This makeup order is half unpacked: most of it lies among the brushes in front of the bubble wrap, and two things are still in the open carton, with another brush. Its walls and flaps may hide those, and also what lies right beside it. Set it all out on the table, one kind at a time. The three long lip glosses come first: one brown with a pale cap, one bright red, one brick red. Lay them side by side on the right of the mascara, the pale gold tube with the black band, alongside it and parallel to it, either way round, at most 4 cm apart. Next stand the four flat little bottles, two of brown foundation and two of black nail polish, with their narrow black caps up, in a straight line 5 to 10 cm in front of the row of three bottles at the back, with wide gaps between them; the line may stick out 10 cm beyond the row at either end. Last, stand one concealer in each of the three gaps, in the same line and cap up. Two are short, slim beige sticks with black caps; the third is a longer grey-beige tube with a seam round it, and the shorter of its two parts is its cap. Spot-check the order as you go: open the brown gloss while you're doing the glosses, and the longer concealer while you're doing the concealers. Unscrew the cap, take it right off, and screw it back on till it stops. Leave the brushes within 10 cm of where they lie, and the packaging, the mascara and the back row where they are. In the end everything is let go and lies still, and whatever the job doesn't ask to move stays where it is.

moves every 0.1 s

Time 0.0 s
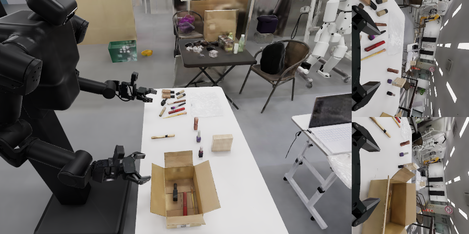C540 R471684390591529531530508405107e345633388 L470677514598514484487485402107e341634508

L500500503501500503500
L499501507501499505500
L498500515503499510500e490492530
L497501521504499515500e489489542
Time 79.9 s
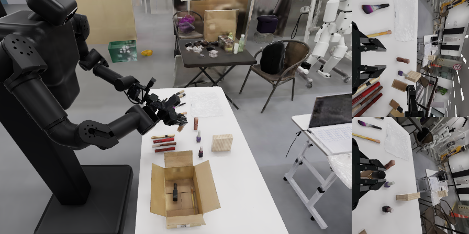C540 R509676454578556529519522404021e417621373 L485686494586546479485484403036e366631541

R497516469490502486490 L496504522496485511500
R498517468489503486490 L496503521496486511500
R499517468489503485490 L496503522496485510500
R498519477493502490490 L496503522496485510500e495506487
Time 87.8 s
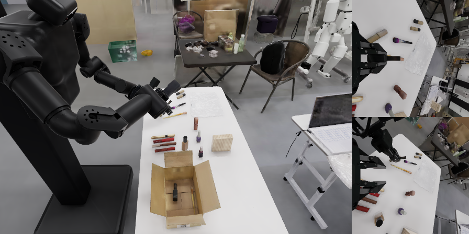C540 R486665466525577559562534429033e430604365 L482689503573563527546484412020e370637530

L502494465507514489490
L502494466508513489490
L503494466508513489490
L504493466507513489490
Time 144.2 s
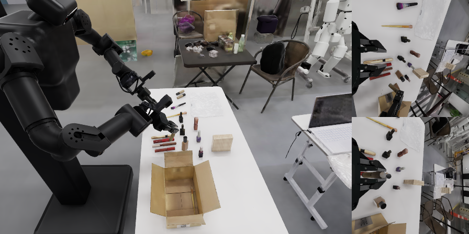C540 R498673436574565518521504402018e416612355 L472673482568569476505463407032e384615561

R517520481500510485490 L512510533504493503500
R517521481499510486490 L512510532504492503500
R517521482499510486490 L513509532504492503500
R517521481500510485490e486525526 L513509532504493503500
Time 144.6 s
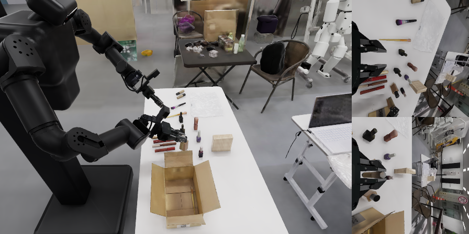C540 R507680428589545506507500400018e412620361 L477678495567573487516468407032e385613562

R512522486500507489490e487522526 L513508533504493502500
R506524489500506494490 L513509533504493502500
R504519495500503497490 L513509532504492503500
R501518499 L513509532504492503500e500503498
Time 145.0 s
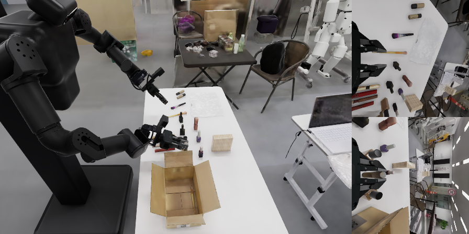C540 R510688424593537501501500400018e408626370 L482682509565576498527475407032e386612563

R500512500 L513508532503493503500e500503497
R500509500 L512510532503493503500
R500504501 L512510532504492503500
L512509530504492503500
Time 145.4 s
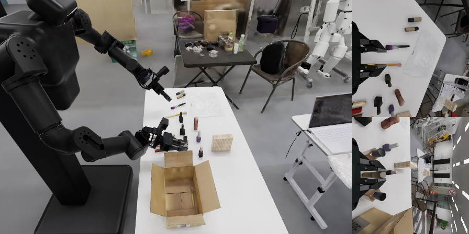C540 R510691424593537501501499400018e408627373 L486686522560579509538481410032e387613562

L513508530503493502500
L513508531503493502500
L513509531504493503500
L513508530504493503500
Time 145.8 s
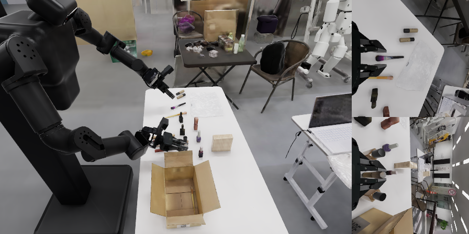C540 R510691424593537501501500400018e408627373 L491690535556581519548488413032e390613560

L513508530503492502500
L513508531503492502500
L513509530503493503500
L512507527503494503500
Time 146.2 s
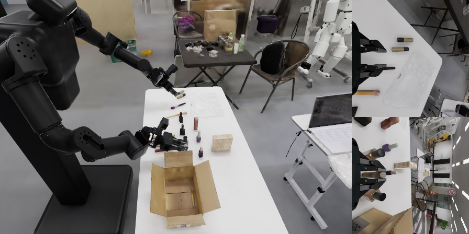C540 R510691424593537501501500400018e408627373 L496694548550582529557494418032e395614558

L509504517502496501500
L507504513502496501500
L506505513502496501500
L506504512501497501500
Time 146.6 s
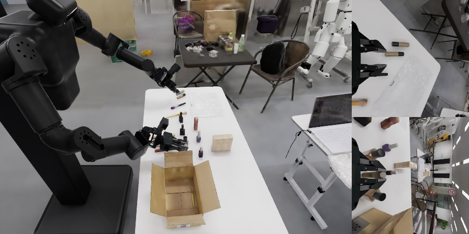C540 R510691424593537501501500400018e408627373 L499695555547582534562497422032e398615556

L504503510501498501500
L503502508501498501500
L502502504
L502502503
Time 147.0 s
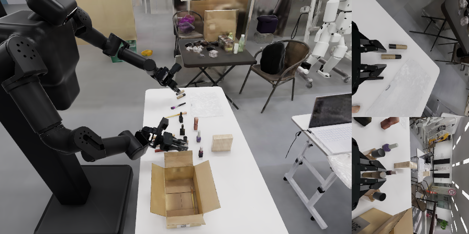C540 R510691424593537501501500400018e408627373 L500696558545582536564498423032e400615555

L502503504501499501500
L503503505e503504493
L503503505501499501500
L501502503
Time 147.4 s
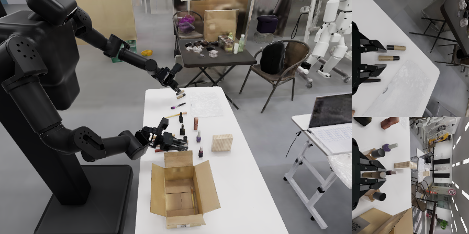C540 R510691424593537501501500400018e408627373 L500697560544582537565500424032e401616553

hold
hold
hold
R500502500
R500503500
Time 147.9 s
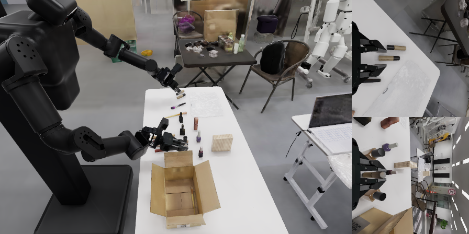C540 R510691424593537500501500400018e408627373 L501697560544582537565500424032e401616553

R500504500
R500504500
R500504501
R500503501
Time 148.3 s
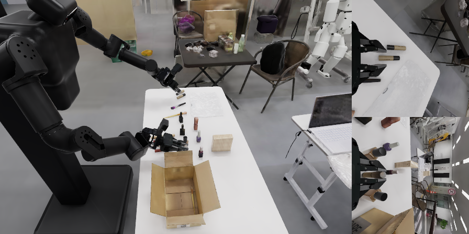C540 R510693424593537500500500400018e408628374 L501697560544582537565500424032e401616553

R499504501
R500500500
hold
hold
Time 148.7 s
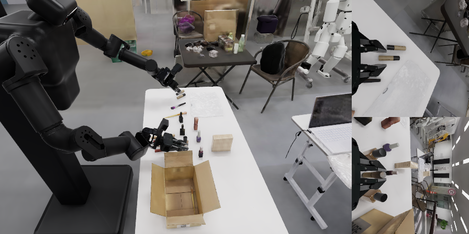C540 R510693425593537501501500400018e408628374 L501697560544582537565500424032e401616553

hold
hold
R500501499500500500514 L501504501
R500501499500500499514 L502508502
R500500500500500499511 L503516502
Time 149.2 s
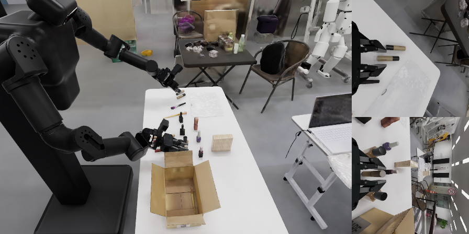C540 R510693424593536500500500400029e408628374 L501699561544582538565500424032e402617551

L504523503
R495496502 L503522502
R491491502 L503517502
R485485500500500501500 L502512501
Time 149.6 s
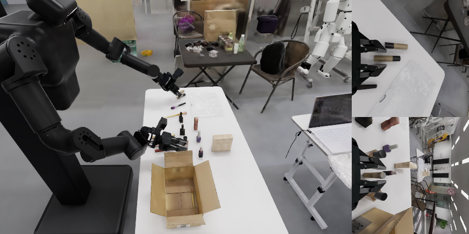C540 R508690425593537500501500400030e407627371 L503707562543582538565500424032e406619547

R481480501 L502510501
R481479510501498505500 L502508501
R481480517501497509500 L501506500
R488478524501496511500 L501503500500500500468
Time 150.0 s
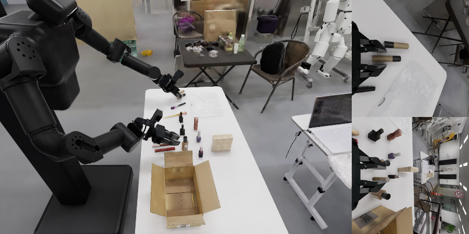C540 R499683430588547503503500400030e407624363 L503710563543582538566500424026e408619544

R493480528501495513500 L500501499500500500468
R496479530502495512506 L500500499500500500480
R497479530502495512506e513495506 L500500499500500500489
R496480530501495513500 L500495499500500500489
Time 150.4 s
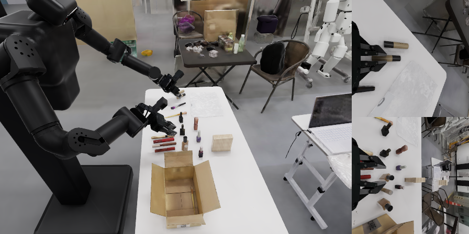C540 R494678442575565510511503401035e413620364 L503710562543582538566500425012e408619545

R496479531502496513500 L499489499500500500489
R497479531502496513500 L499481499500501499490
R497480531502495513500 L499476498
R498481531502496513500 L497479487501503496490
